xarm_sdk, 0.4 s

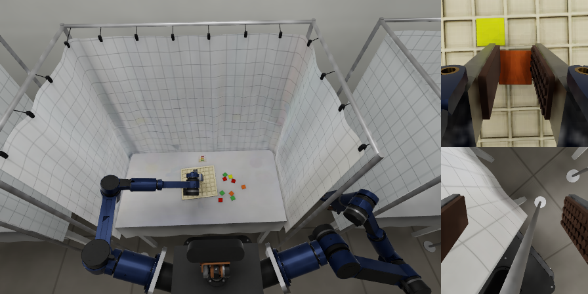R 234 -501 303, 28 1 -96, -64 -74 -20, 63. L 500 114 44, 38 2 -93, 5 -100 0, 22. Camera -118 -6 1337, 55 -2 -83, -4 -100 0
right.set_servo_cartesian([233.9, -501.3, 302.7, -168.4, -11.8, -43.3])
right.set_gripper_position(708)
left.set_servo_cartesian([500.4, 114.1, 44.1, -179.9, -22.1, 2.8])
left.set_gripper_position(245)

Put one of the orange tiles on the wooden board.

right.set_servo_cartesian([233.9, -501.1, 302.8, -168.3, -11.8, -43.3])
right.set_gripper_position(716)
left.set_servo_cartesian([500.0, 136.8, 44.3, -180.2, -22.5, 4.5])
left.set_gripper_position(123)
